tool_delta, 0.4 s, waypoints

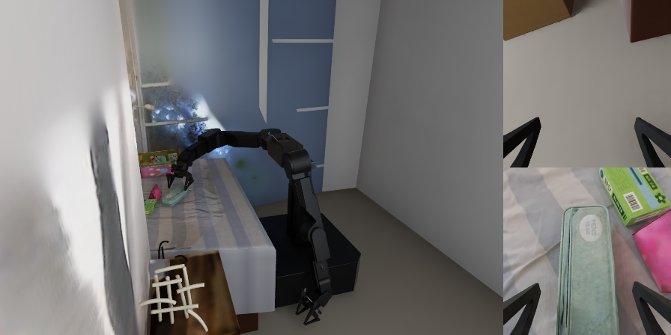R -403 732 1557, -20 76 -62, -95 -1 30, 96. L 252 1288 1201, -71 58 -40, -25 32 91, 99. Base. Camera 796, 0 37 93, 100 0 0

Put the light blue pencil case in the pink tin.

R498502534500499501501 L500500500 B500500500
